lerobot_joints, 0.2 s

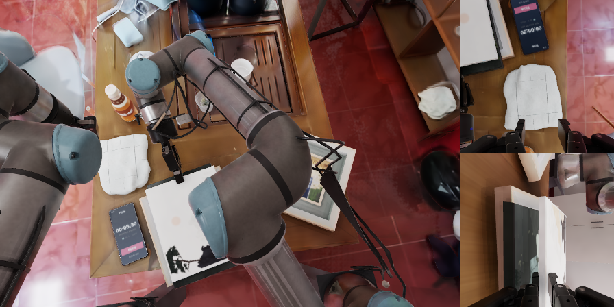R joints 118 -31 48 -41 -76 -82, 389 120 78, -90 -21 -39, -39 -4 92, 14. L joints 75 -93 108 -105 -90 -15, 473 318 232, 1 0 -100, 0 100 0, 43. Camera 201 0 851, 30 -4 -95, -13 -99 0
{"right_j1.pos": 117.8, "right_j2.pos": -30.6, "right_j3.pos": 48.0, "right_j4.pos": -41.1, "right_j5.pos": -76.3, "right_j6.pos": -81.6, "right_grip.pos": 16, "left_j1.pos": 75.3, "left_j2.pos": -93.1, "left_j3.pos": 108.2, "left_j4.pos": -105.1, "left_j5.pos": -89.9, "left_j6.pos": -14.9, "left_grip.pos": 50}

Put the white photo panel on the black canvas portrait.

{"right_j1.pos": 117.7, "right_j2.pos": -31.2, "right_j3.pos": 48.9, "right_j4.pos": -42.5, "right_j5.pos": -76.4, "right_j6.pos": -81.4, "right_grip.pos": 0, "left_j1.pos": 75.3, "left_j2.pos": -93.1, "left_j3.pos": 108.2, "left_j4.pos": -105.1, "left_j5.pos": -89.9, "left_j6.pos": -14.9, "left_grip.pos": 50}
